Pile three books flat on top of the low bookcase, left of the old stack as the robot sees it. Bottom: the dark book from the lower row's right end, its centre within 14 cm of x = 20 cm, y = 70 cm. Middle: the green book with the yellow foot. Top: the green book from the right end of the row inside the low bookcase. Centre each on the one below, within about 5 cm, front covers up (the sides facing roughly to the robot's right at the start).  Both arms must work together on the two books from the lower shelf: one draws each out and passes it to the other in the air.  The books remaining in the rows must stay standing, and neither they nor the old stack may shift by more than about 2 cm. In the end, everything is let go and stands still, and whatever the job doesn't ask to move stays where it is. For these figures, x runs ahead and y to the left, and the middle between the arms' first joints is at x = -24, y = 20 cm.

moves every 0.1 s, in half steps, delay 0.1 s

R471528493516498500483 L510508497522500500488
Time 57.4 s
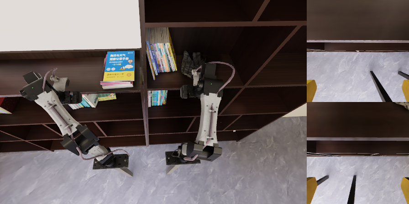C558 R559660370498588548600499506094 L395662360496589546600501507094

R443556486534498499483 L519518494542500502487
R425578465544498502474 L540522482556500499481
R428582455550502505482 L554514477564504498487
R438598456552504507474 L565520476569506495482
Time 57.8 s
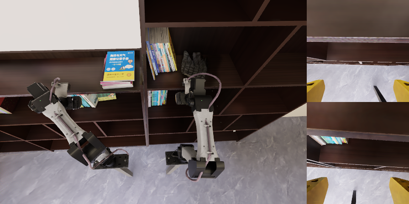C558 R550669370495578562599497512068 L394668359492580559600504509075

R446612461551506511482 L567530476567510490487
R456622460549508513474 L571540471567512490481
R461622462551508515482 L573540469567514492487
R488576479533512511492 L562524478545514488494
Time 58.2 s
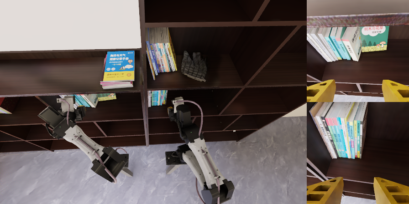C558 R536688363486553584598498518033 L400674355488553584599506511050

R513536491514516505500 L549506493526514484500
R520494504508518503500 L526490502513512489500
R514486505508512505500 L516494502507508493500
R508490505506508505500 L510496499504504496500
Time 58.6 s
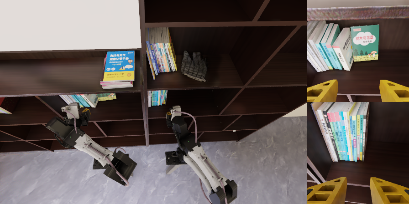C558 R534698359486541590599499516025 L406677352493537593600502507045

R506490503506506505500 L508498499504504496500
R506496501504504502500 L506498499
L504498498
hold
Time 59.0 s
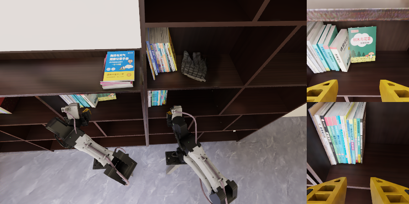C558 R535697360488539591599500513025 L407677352495535593600500505045

hold
hold
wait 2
R484536525498490502500
R469572547494478503500
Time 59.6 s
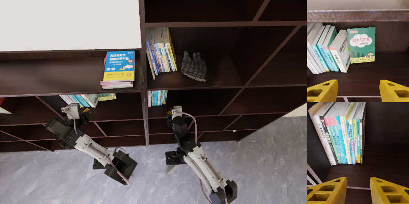C558 R535696361488536592599501513025 L408677352496535594600499505045

R465600555486466499500
R459604550482454496500
R458570556492448501500
R458552564498446502500
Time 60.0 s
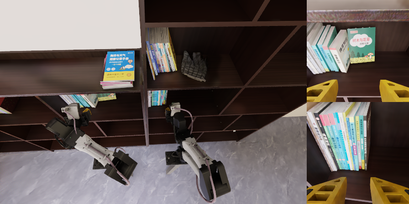C558 R533707373480535592598505520025 L408677352496535594600499505045

R465550575502446502500
R469536589508446503500
R482538603516450504500
R490548604520452502500
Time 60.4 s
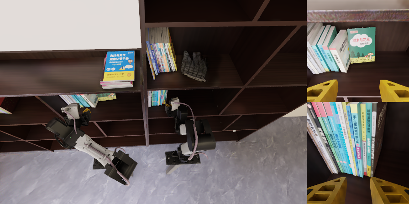C558 R532717388463534587593506537025 L408677352496535594600499505045

R502578589518456500500
R507592577518460500500
R500566542512468499500
R491534513504476498500
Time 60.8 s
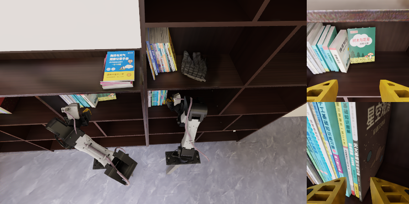C558 R535727403451525584587503550025 L408677352496535594600499505045

R484498500506482499500
R489494505508488499500
R493496505506490499500
R495498506504492498500
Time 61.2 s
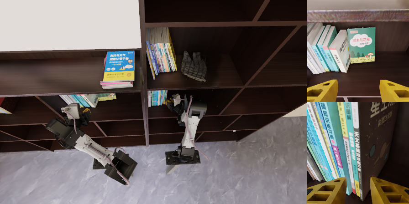C558 R535731404445524580583504555025 L408677352496535594600499505045

R498504504
R498508500
R500508500
R500506500
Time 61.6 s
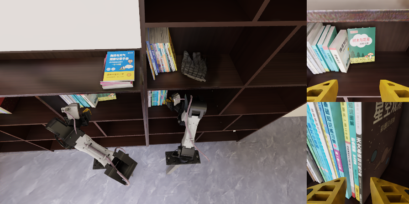C558 R534730405443522579581501558025 L408677352496535594600499505045

hold
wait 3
R504500518
R507500533
R507498533
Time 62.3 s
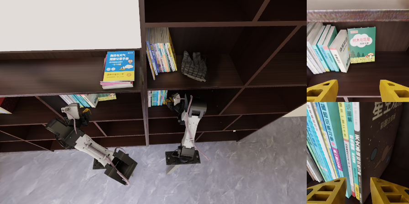C558 R534731406442523578581502559025 L408677352496535594600500505045

R500496524
R492500519
R491500515
R493500513
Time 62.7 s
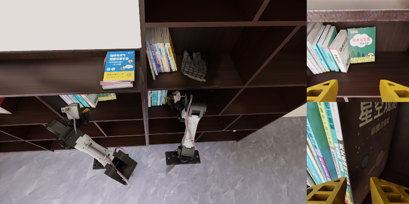C558 R535731411443523579581502559025 L408677352496535594600500505045

R493500509
R493502507
R500502504
R506502505
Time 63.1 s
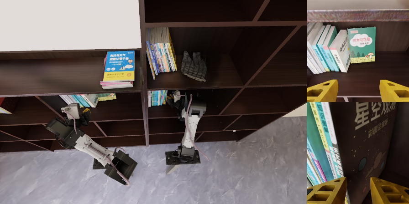C558 R535731412443523579581502558025 L408677352496535594600500505045

R508500503
R510498503
R514498503
R514498503
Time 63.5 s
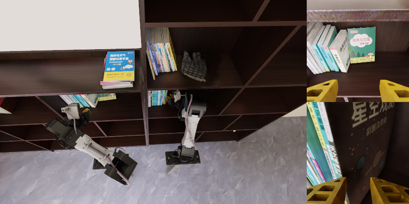C558 R536732412443523579581502558025 L408677352496535594600500505045

R508496503
hold
hold
hold
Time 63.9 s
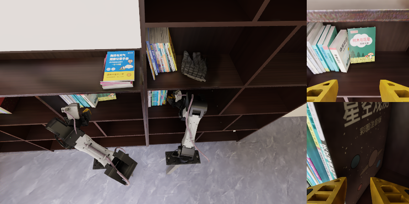C558 R537731413443523579581502558025 L408677352496535594600500505045

R495498491
R491498485
R483500484
R478502482
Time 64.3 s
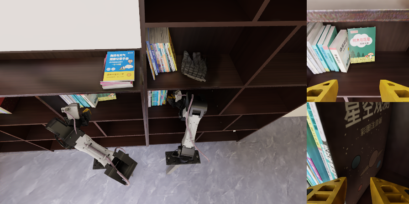C558 R537731412443523579581502558025 L408677352496535594600500505045

R481500486
R483502492
R486500497
R490500503
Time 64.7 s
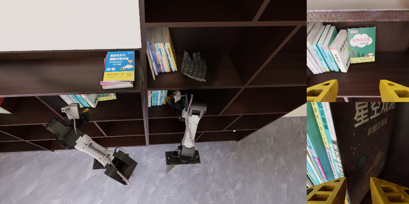C558 R535731411442523578581501559025 L408677352496535594600500505045

R491500507
R493500509
R493500511
R493502507
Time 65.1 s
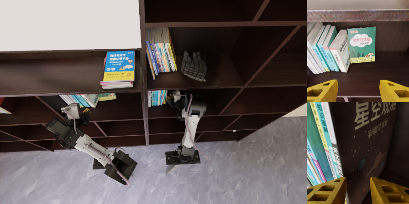C558 R535731412442522579581501559025 L408677352496535594600500505045

R491502505
R492502503
R492502501
R492502501
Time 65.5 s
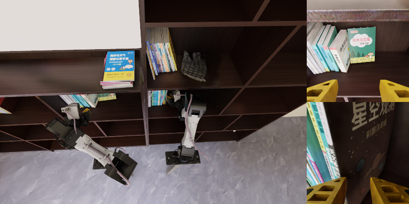C558 R535731413443522579581501559025 L408677352496535594600500505045

R492502501
R494502501
R494502499
R496500500
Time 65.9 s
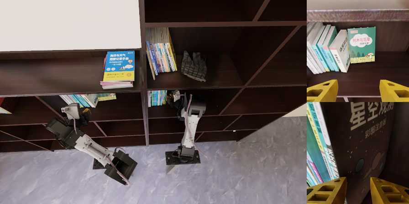C558 R535731413443523579582501558025 L408677352496535594600500505045

R496500500
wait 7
R499500486
R503500472
R495502467
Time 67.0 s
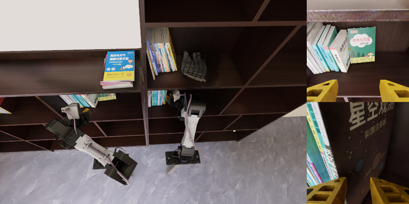C558 R534731413444523579582502557025 L408677352496535594600500505045

R489500467
R490496481
R493494489
R510492499
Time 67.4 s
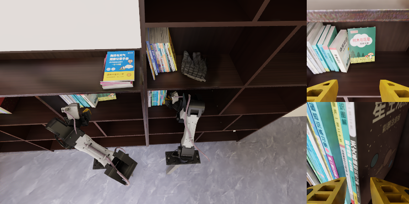C558 R531732409441523577580502560025 L408677352496535594600500505045

R524494502502506498500
R530494505502508498500
R525494506502506498500
R525494508502506498500
R525492514502506498500
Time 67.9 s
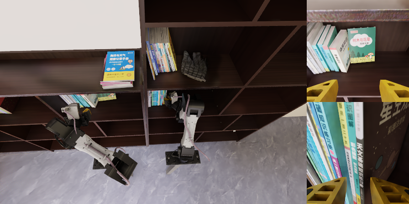C558 R530732409440523577579502561025 L408677352496535594600500505045

R524492518502506498500
R524492520504506498500
R524492520504506498500
R523496514502506498500
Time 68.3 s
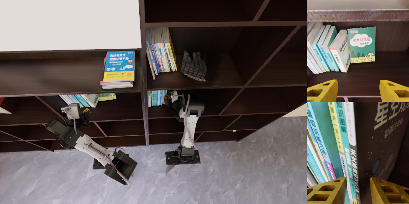C558 R530732411440523577579502561025 L408677352496535594600500505045

R524500506500506498500
R524500504500506500500
R524500504500506498500
R522500504500506498500
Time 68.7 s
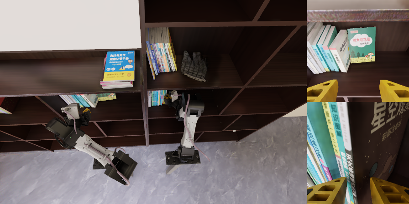C558 R530731412440523577579502561025 L408677352496535594600500505045

R524498504502506498500
R520498504502506498500
R514498503
R508498501
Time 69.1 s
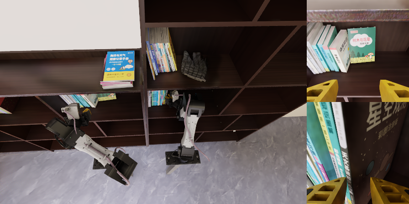C558 R532732412442523578580502559025 L408677352496535594600500505045

R504498500
hold
hold
hold
hold
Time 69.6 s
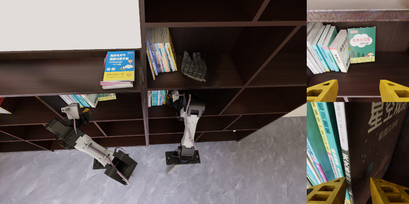C558 R532731413442523578581502559025 L408677352496535594600500505045

hold
R506502501497512506500
R510504503497524512500
R512512503490534517500
R512526501484538521500
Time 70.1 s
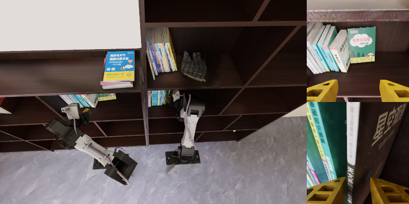C558 R534729414446519582584499555025 L408677352496535594600500505045

R508528501484540523500
R508528503484540525500
R510528503484542525495
R512524503486542525495
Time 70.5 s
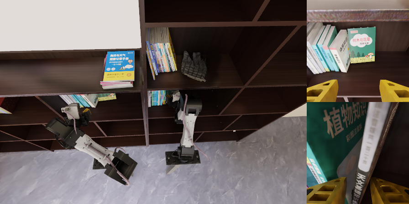C558 R536731415464518591593509535024 L408677352496535594600500505045

R512522503488544525500
R512522503488544525500
R514522503488544523500
R514522503490544523500
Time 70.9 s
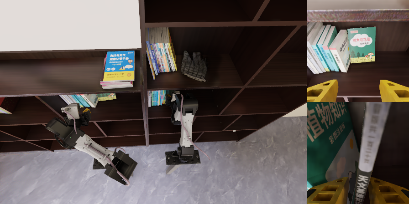C558 R538732416482519596597519515021 L408677352496535594600500505045

R512520501492532517500
R506516501493518513500
R500514502495508508480
R492510501497502506480
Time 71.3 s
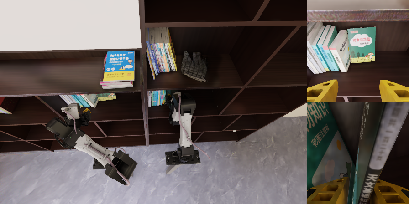C558 R540734416495521598597525499021 L408677352496535594600500505045

R490510501496500504493
R494512499496502502493
R494512501496500502493
R494510501
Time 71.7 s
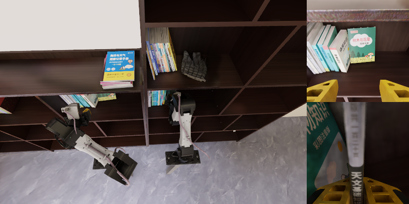C558 R540733416496521598596528498008 L408677352496535594600500505045

R494510501
R494510501
R494510501
R494510501
R494510501
R494510501
R494510501
R494510501
R494510499
R494510501
R494510501
R494510501
R503494492
R511478485
R509442449496498496493
R502414412497496492493
R508394394500494480493
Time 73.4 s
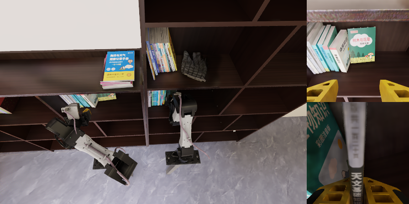C558 R541731411497527596596527496008 L408677352496535594600500505045

R514380399507492471493
R528382416510488457493
R541390432511486447493
R557410447508482438493
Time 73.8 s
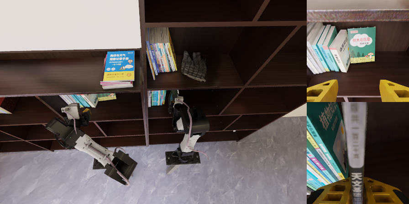C558 R543723394497537593599514497008 L408677352496535594600500505045

R569426454506480436493
R568432458504474436493 L539488510495518512500
R565436456502468436493 L580476520492536521500
R553432451500460438493 L607454520493552535500
